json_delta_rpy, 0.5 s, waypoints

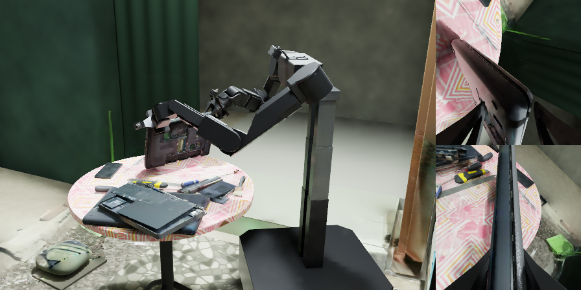R 359 -191 203, 78 24 -58, 45 -85 25, 32. L 588 -59 210, 20 -79 -58, 30 -52 80, 58. Camera 524 1844 819, -10 -93 -34, -99 11 0

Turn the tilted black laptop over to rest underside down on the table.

{"right": {"position": {"x": -0.9, "y": 2.1, "z": -2.0}, "rotation": {"roll": 0.9, "pitch": 0.4, "yaw": 0.3}, "grip": 0.00}, "left": {"position": {"x": 0.2, "y": -0.4, "z": -3.2}, "rotation": {"roll": 0.4, "pitch": 0.0, "yaw": 0.2}, "grip": 0.41}}
